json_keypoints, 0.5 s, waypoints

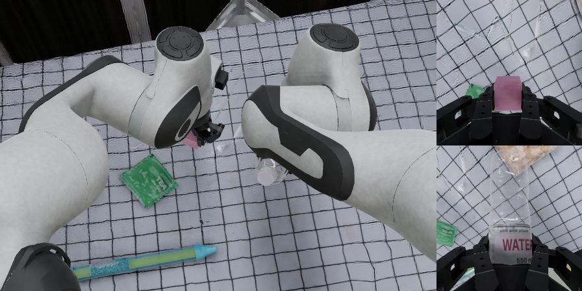R 459 -158 174, -15 18 -97, -63 -77 -5, 46. L 559 -13 123, -1 -1 -100, -55 -83 1, 30. Camera 121 15 1109, 38 -7 -92, -18 -98 0
{"right": {"points": [476.2, -179.9, 290.6, 479.6, -132.4, 175.6, 437.7, -183.7, 172.3]}, "left": {"points": [560.6, -11.9, 242.5, 545.5, -33.6, 122.8, 573.2, 8.0, 122.2]}}

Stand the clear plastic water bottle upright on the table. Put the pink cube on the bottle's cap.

{"right": {"points": [438.4, -309.1, 269.6, 387.3, -235.2, 188.9, 368.4, -253.7, 188.3]}, "left": {"points": [477.7, -98.0, 286.2, 468.5, -104.0, 166.3, 485.0, -92.7, 166.2]}}
